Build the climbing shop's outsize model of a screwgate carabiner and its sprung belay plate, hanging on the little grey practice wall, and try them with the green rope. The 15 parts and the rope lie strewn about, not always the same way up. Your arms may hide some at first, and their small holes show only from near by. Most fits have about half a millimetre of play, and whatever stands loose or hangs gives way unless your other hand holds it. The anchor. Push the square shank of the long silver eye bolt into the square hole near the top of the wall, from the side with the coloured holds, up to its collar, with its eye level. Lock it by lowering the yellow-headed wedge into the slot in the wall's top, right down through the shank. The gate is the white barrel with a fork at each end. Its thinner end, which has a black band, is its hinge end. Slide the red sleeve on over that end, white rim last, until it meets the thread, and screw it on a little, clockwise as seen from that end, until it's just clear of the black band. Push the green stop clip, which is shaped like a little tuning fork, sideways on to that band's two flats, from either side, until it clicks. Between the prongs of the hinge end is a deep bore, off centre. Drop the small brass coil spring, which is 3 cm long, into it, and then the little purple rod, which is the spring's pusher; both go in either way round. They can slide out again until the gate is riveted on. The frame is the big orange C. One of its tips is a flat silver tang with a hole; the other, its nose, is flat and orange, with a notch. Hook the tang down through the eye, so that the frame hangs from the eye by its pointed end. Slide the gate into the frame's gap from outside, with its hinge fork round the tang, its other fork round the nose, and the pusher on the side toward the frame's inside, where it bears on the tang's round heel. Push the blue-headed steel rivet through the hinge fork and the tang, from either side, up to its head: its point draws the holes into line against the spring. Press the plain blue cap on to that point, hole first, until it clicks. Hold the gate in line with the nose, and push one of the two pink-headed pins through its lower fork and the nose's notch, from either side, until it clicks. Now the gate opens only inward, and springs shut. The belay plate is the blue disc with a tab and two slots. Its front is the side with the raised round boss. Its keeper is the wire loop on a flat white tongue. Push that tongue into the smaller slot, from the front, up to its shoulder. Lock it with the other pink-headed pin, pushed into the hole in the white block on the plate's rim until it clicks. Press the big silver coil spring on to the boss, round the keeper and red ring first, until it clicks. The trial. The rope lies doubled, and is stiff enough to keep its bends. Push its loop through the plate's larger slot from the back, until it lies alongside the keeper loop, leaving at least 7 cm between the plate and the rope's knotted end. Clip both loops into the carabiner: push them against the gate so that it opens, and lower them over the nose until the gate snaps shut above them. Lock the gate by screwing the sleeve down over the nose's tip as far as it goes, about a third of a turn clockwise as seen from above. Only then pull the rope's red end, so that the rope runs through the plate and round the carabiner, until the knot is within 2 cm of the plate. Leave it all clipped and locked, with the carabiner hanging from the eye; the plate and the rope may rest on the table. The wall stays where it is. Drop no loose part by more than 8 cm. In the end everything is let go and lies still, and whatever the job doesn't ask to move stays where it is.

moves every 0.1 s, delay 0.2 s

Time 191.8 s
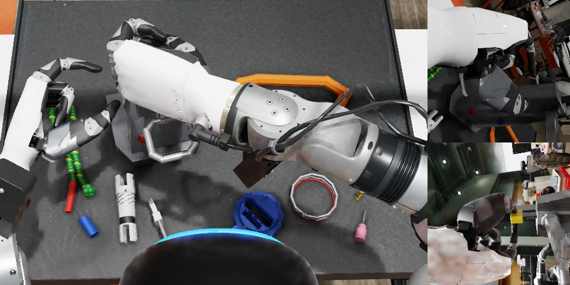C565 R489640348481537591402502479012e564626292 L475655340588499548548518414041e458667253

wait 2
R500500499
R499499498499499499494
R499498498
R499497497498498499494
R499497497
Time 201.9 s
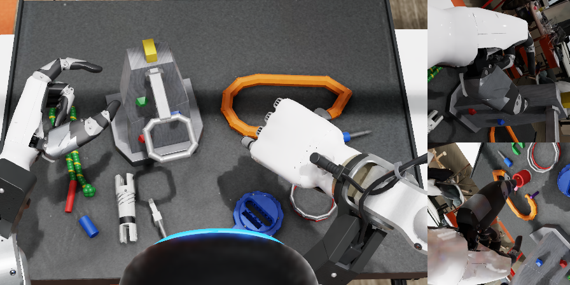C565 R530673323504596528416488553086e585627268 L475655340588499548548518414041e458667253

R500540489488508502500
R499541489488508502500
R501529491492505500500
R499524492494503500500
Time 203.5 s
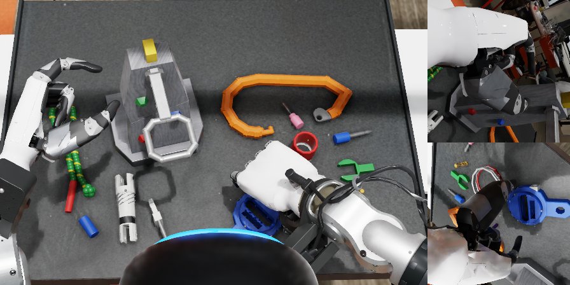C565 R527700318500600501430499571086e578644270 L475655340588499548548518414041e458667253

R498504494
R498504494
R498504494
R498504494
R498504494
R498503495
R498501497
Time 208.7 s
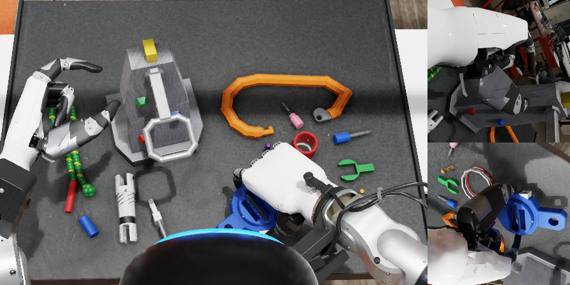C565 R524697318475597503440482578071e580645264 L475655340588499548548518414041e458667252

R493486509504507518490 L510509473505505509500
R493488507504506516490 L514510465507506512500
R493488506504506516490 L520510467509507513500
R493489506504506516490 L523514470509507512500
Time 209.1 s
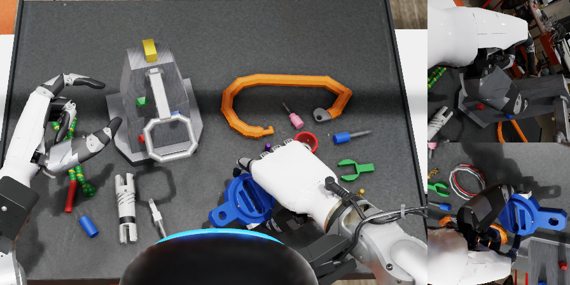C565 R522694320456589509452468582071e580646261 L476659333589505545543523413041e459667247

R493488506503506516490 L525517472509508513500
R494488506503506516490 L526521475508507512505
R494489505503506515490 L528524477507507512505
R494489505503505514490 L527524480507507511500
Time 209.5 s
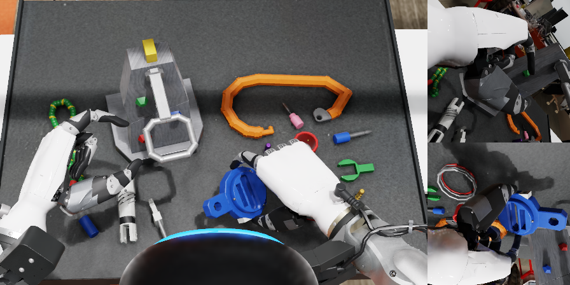C565 R520692321443580515465459584071e579649258 L484664323591514539531537413041e461667240

R495491504503504511490 L520518486505505508500
R496492503502503510490 L517516490503504506500
R496493502502503509490 L516516492502503504500
R496492502502503508490 L516516493502503504500
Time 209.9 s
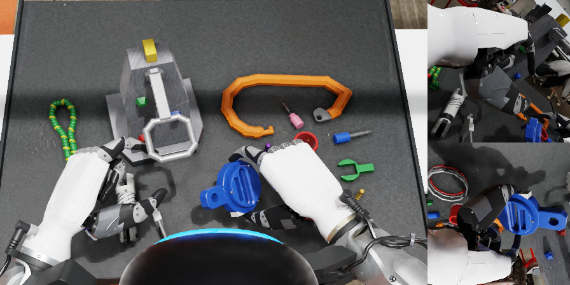C565 R519690322434572520475453584071e578650257 L491670318591522534521546414041e463667237

R497493502502502507490 L514514493501502503500
R497493502501502506490 L511512494501502503500
R497494502501502506490 L509509495
R497494502501502506490 L508509496500502502500
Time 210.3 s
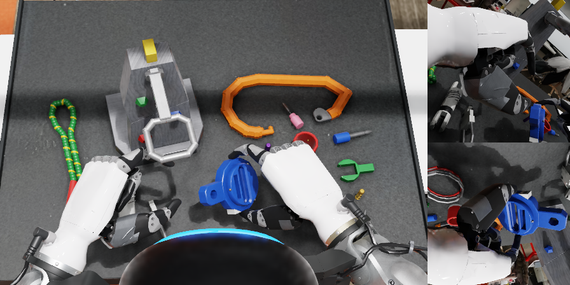C565 R518690323430568523480451585071e577652256 L496674317591525533517550415041e464667237

R498494501501501505490 L508507496
R498495501501501505490 L509508496500502501500
R497494501501501505490 L508507496
R498495501501501504490 L506506497
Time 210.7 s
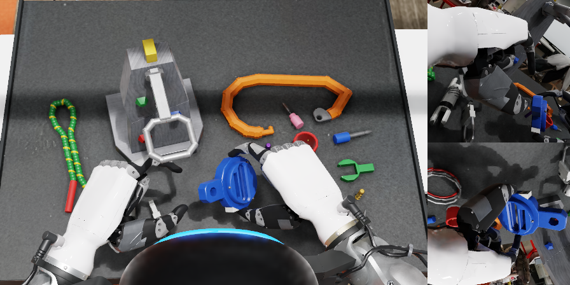C565 R517689323428565524483449585071e576652256 L498677316591527532514551415041e465667237

R498495500501500503490 L504503498
R498496500 L503501498
R498496500 L503501498
R498496500 L503501499
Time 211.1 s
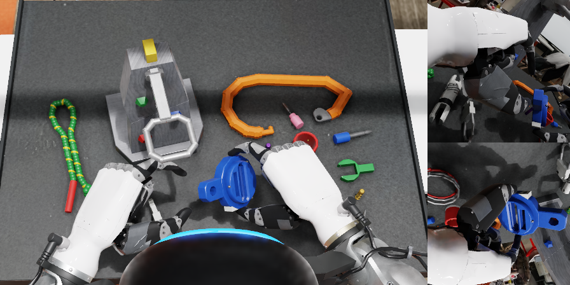C565 R517689323427564525485449584071e576653256 L498678315591528531513551415041e465668237

R498495500 L503501499
R498495501 L502501498
R498496501 L502501498
R498496500 L502501498
R498495500 L502501498
R498495501 L502501498
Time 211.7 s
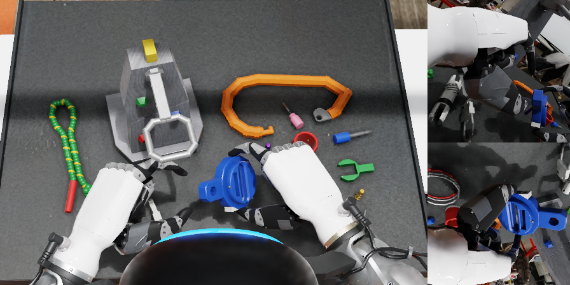C565 R518689323427564525485449585071e576653256 L499678315591528531513551415041e465668237

R498495501 L502501498
R498495500 L502501498
R498495501 L502501498
R498494501 L502501499
R498495501
R498494501
R498495501
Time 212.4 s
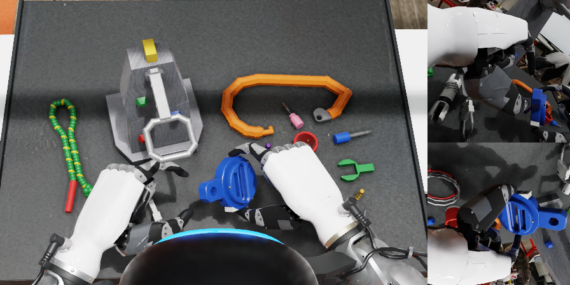C565 R518689323427564525485449585071e576653256 L499678315591528531513551415041e465668237

R498494501
R498495501
R498495501
R498495501
R498495501
R498495501
R498495501
R498496500
R498497500
R499497500
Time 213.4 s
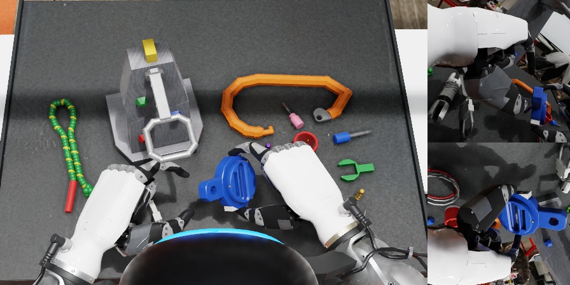C565 R517688323426563525485449585071e576653256 L499678315591527531513550415041e465668237

R499498500
hold
R499498500
hold
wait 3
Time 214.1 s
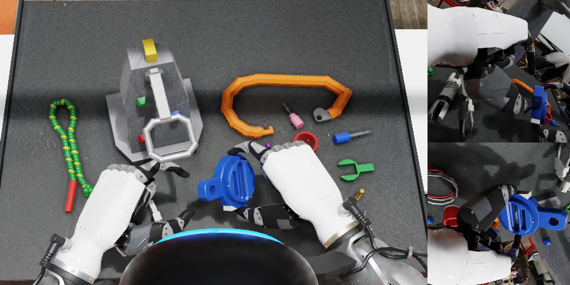C565 R517688323426562525485448584071e576653256 L499678315591527530513550415041e465668237

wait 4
L506501502500499501500
L511502504
L512504504
L512503503
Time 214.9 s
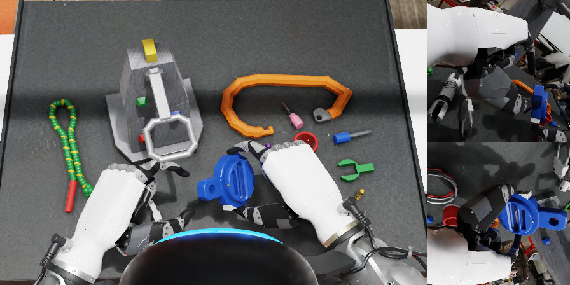C565 R517688323426562525486448584071e576653256 L500678316591527532515550415041e466668237

L510503503500499501500
L509503503
L507503502
L507504502
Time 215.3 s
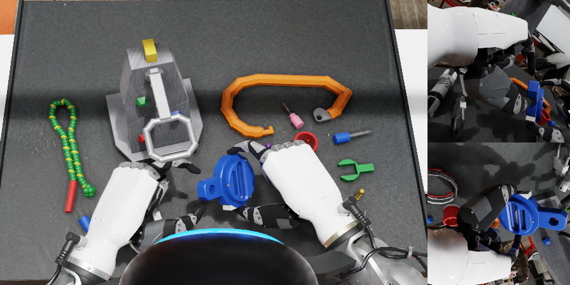C565 R517688323426562525485448584071e576653256 L504679317591527533516551415041e469668238

L508504502
L507504502
L505503501
L503502500
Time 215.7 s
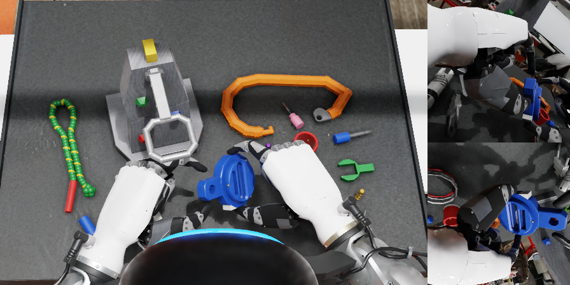C565 R517688323426562525485448584071e576653256 L506680318590527533516551415041e470668238

L502501500
L502501500
L502501500
L502501500
L502501500
L502501500
L502501500
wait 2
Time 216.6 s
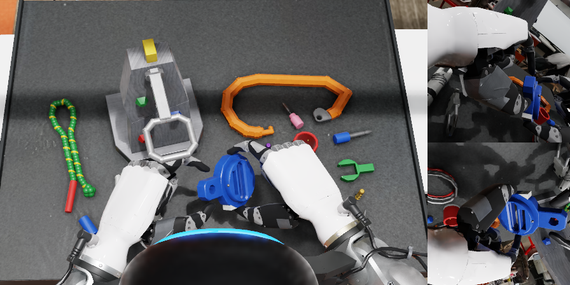C565 R517688323426562525485448584071e576653256 L506680318590528533515550415041e470668238

hold
hold
L501500500
L501500501
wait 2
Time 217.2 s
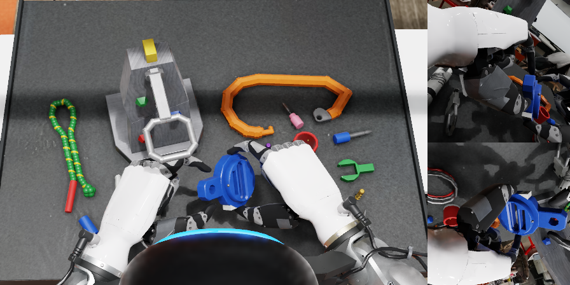C565 R517688323426562525485448584071e576653256 L507680318590528532515551415041e470668238

hold
hold
L500501500499501499460
L500501500499501500460
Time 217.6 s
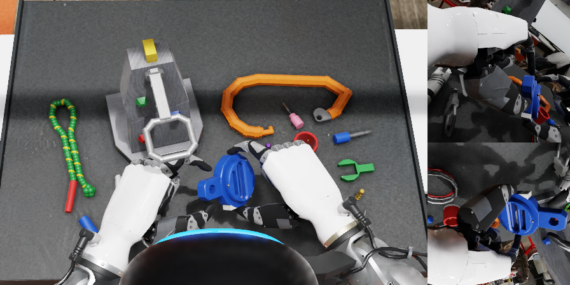C565 R517688323426562525485448584071e576653256 L507680318590528532515551415041e470669239

L499499500500500499480
L499499500500500499480
L499499500500500500480
hold
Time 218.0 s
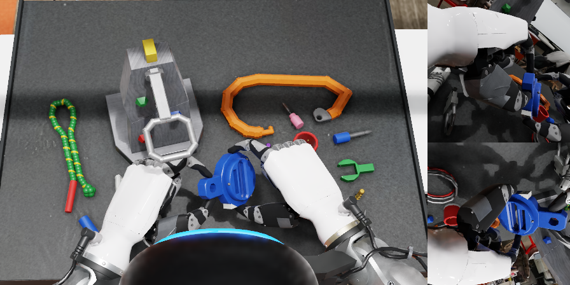C565 R517687323426562526486448584071e576653256 L507680318591528531514550415025e470669239

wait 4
R500501500499500500523
R500501500499500500523
R500501500500500500518
R501500502501501500505 L499498500
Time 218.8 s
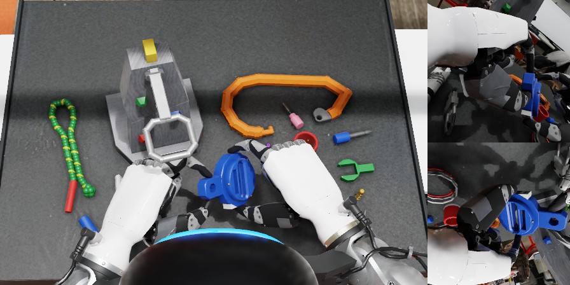C565 R517688323425562525485449585081e576653256 L507681318591529531513549414025e470669239

R501500502
R502500502
R502500502
R502500502
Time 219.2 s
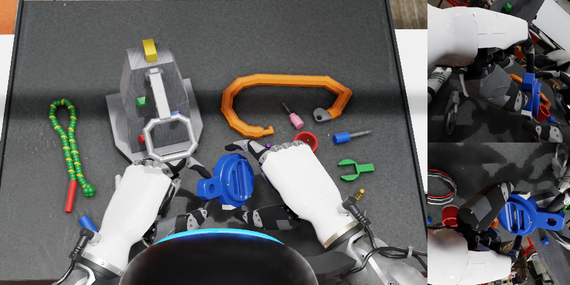C565 R517687323425562525485448584083e576653256 L507681318591529531514550414025e470669239

R502500502
R502500502
R502500502
hold
hold
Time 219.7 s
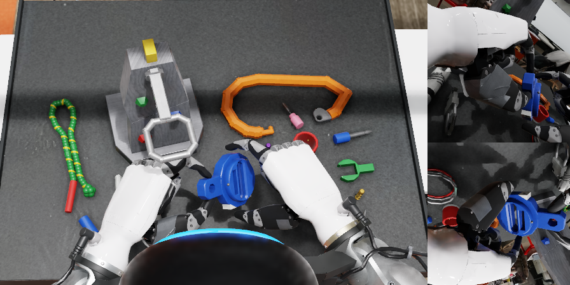C565 R517687323425562525486448584083e576653256 L507680318591528531514550415025e470669239

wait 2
R506495498
R512490495
R516484494
R515481494
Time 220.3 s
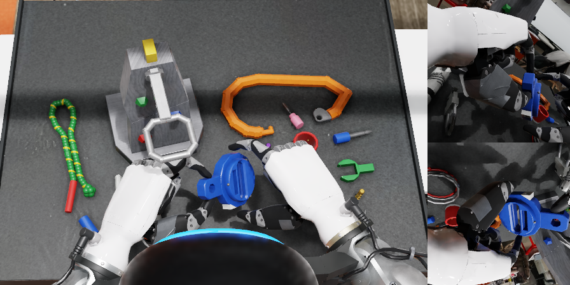C565 R520687322427563526485448584083e578651255 L507680318591528531514550415025e470669239

R505487496502495498496 L486499497499499501490
R495494498504491495500 L471498493498499503490
R490500498505490493500 L465496492499500503490
R490506496505489491492 L463494495499500503490
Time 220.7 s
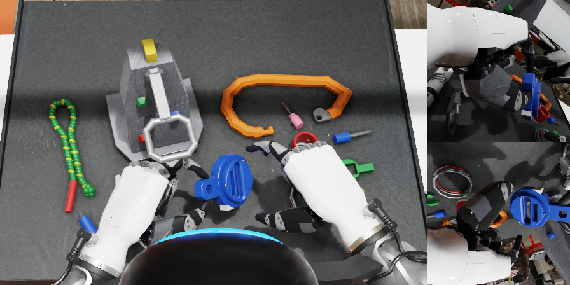C565 R522682321427563524481447582083e581647254 L503681316590530531513549414025e468668238

R490508496505488490493 L461493498498499504490
R490507497506488491500 L460494499498498504490
R490508496505488491494 L459494503498498505490
R490508496505488491493 L457495505497498505490
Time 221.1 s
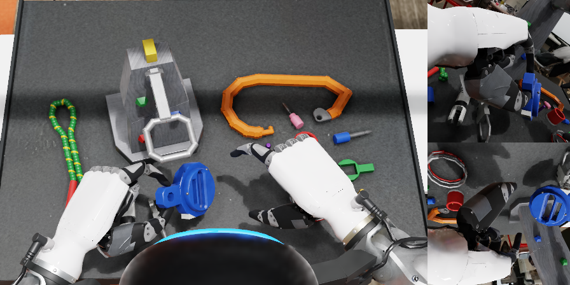C565 R519684320431569520465443575076e580647257 L490679314589536530510547413025e460666236

R490507497505489491500 L458496507497498505490
R490507496505489491494 L457495511496497505490
R490507497505489491493 L457494515496497506490
R491506497505489491500 L458494517496496507490
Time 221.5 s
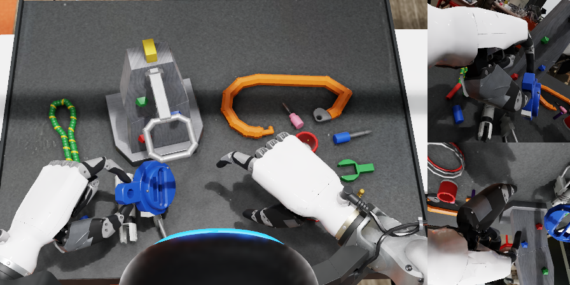C565 R515686319436575516449443565066e579647261 L478678316586542528506545411025e452663238

R490507497505489491493 L460495522496496507490
R490507497506488491493 L461495527496496507490
R490506498505489491500 L463495528496496507490
R491507497505489491494 L470495532496495506490
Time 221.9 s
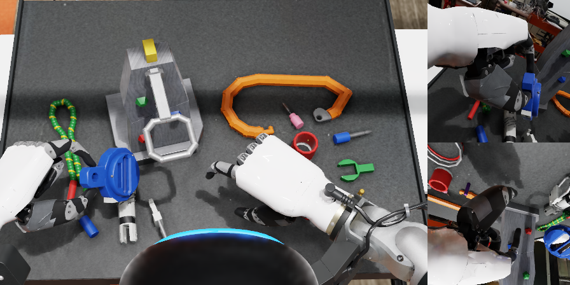C565 R512687318442580513436444552055e578647265 L467676322582551526502542409025e445660246

R490507497505488490493 L476496536496496506490
R491506498505489491500 L481497536496496506490
R490507498506488490494 L483501521496496505490
R488508497507486488494 L488502508497497503490
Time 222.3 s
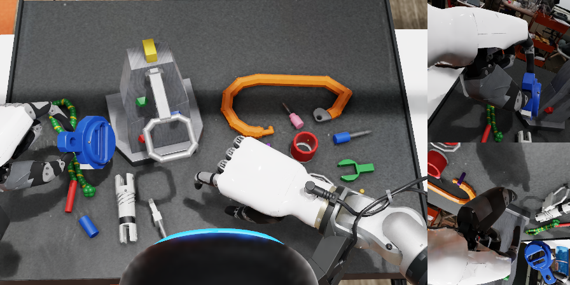C565 R508689317449585512423449539048e576646269 L461674334578558525501539408025e442657255

R486508497508484487491 L490500503499497501490
R486509497508484486493 L491497504
R487509497508484486493 L491495504
R487509497508484486500 L491495504
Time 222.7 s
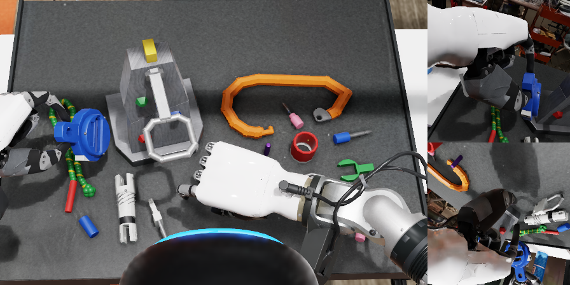C565 R503691315459590512412457519033e573646275 L460676335577560523501536407025e441656259

R487509497508484486500 L491495504
R487509497508484486500 L491495504
R488509497509484486500 L491495504
R488509498509484486500 L491495504
